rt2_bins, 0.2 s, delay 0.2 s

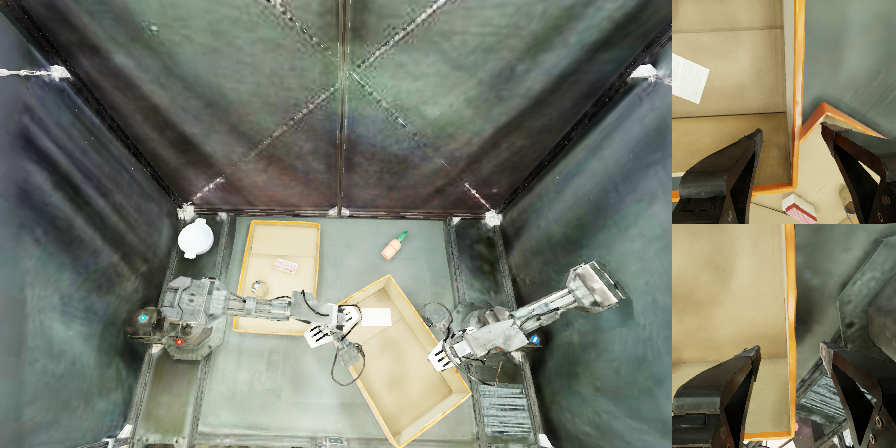R -79 -306 142, -1 2 -100, 52 -86 -2, 50. L -15 17 130, 0 1 -100, -55 84 1, 49. Camera -167 4 1136, 45 1 -90, 2 -100 1

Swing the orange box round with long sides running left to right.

0 128 128 128 129 127 128 255 128 128 129 128 128 128 255
